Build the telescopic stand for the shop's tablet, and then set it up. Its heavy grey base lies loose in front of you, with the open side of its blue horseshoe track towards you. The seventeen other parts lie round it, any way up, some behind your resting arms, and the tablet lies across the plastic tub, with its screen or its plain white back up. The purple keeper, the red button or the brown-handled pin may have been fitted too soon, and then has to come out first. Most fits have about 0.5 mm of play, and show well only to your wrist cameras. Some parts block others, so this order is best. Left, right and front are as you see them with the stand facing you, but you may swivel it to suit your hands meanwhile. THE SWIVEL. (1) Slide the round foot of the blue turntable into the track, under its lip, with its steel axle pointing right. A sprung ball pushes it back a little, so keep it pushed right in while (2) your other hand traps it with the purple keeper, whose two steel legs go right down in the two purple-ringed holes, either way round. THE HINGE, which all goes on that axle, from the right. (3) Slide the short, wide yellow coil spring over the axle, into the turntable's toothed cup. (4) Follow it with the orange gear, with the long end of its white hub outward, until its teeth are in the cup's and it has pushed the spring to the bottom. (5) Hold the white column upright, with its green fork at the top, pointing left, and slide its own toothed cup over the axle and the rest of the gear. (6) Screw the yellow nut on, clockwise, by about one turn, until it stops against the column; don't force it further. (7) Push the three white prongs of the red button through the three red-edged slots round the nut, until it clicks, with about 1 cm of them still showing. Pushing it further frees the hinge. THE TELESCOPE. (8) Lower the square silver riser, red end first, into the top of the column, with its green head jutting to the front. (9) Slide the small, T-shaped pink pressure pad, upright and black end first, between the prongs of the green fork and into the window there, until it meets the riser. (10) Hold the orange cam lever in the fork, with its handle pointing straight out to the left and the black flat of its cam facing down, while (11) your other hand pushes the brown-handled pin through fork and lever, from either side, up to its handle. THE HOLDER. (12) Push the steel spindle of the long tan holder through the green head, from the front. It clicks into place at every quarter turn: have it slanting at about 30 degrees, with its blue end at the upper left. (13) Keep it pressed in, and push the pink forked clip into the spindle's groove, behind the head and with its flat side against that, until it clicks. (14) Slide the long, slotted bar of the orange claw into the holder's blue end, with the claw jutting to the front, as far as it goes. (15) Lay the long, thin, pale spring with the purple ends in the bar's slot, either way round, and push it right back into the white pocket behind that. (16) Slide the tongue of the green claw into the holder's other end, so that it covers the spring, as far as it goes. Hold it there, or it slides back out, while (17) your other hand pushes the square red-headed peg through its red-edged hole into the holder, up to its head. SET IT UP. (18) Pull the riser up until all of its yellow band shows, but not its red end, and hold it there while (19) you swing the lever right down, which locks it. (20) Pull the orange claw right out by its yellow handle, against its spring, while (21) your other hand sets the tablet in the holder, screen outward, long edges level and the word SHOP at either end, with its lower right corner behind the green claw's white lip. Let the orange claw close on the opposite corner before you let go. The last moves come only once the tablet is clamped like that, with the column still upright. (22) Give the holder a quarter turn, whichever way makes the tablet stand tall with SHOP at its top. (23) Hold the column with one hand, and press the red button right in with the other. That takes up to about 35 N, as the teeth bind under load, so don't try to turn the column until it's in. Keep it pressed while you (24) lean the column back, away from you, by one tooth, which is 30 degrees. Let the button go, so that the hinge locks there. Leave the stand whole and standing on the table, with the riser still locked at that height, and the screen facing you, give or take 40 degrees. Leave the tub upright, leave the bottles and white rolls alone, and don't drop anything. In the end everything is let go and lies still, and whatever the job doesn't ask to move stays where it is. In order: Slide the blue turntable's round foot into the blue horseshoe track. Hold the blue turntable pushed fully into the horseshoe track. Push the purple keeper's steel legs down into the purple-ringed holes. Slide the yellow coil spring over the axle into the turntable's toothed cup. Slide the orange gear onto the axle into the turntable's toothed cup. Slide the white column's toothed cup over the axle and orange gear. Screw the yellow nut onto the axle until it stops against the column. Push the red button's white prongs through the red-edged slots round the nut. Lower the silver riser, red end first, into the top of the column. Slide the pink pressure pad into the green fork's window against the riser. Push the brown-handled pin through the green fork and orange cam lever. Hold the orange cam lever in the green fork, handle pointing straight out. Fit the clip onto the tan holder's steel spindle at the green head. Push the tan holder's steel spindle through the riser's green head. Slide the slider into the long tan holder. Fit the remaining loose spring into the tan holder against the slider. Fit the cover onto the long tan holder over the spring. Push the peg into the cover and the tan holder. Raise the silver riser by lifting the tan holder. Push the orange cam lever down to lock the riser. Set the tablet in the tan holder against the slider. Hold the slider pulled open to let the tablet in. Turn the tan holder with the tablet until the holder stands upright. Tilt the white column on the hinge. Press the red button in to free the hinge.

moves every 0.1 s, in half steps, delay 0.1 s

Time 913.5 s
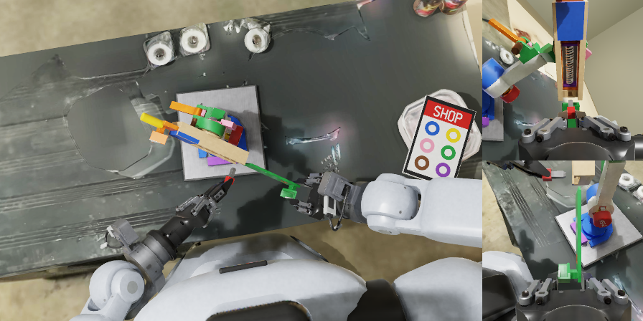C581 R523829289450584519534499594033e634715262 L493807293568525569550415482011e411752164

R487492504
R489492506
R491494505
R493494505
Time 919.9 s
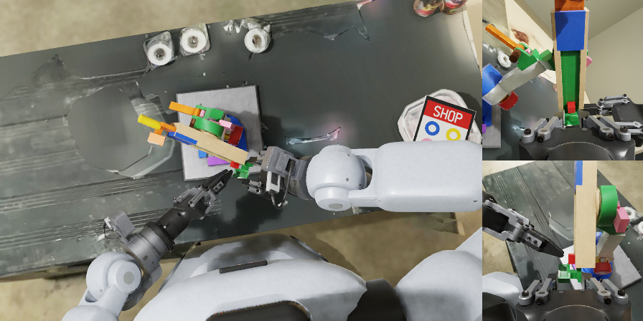C581 R499812298449584516527498596033e622717283 L491806295568523569548414481021e410754166

R535504520501474496490 L493496493
R535504522500474498490 L500496502
R534504524500474498490
R532506528500474498490e498462510
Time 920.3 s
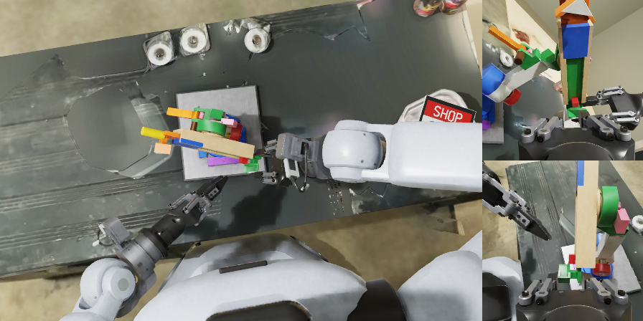C581 R504812301447585506509498600034e623708284 L490806294568524569548414482021e409751164

R531506530500474498490e496464513
R531506532502474498490
R529506531502474498490
R527506533500476498490
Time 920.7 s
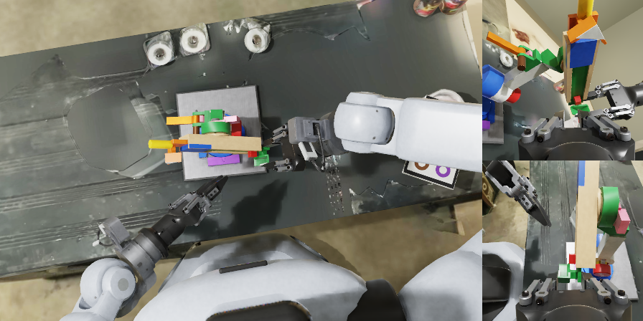C581 R509812305447584494485497599034e622702287 L490806294568524569548414482021e409751164

R525506533500476498490
R518506525500488498514
R511506516501500496510
R509506510503502496508
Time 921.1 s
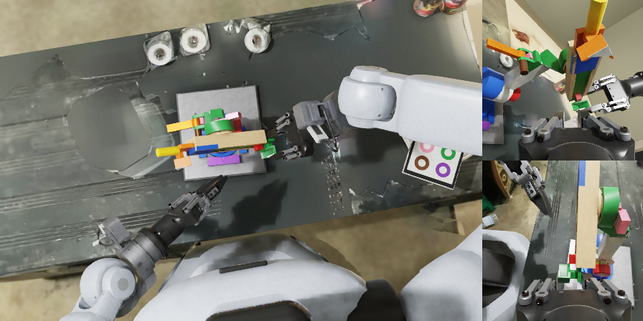C581 R511812308448584488474498597041e621701289 L490805294568524569548414481021e409751164

R509504510
R509506510
R510506510
R510506510
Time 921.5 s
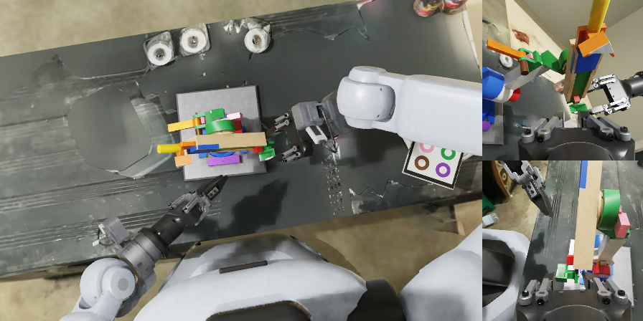C581 R511811308448585488474498596042e621700289 L490805294568523569548414481021e409751164

R518494511
R524484514
R524482514
R518492513
R516496513
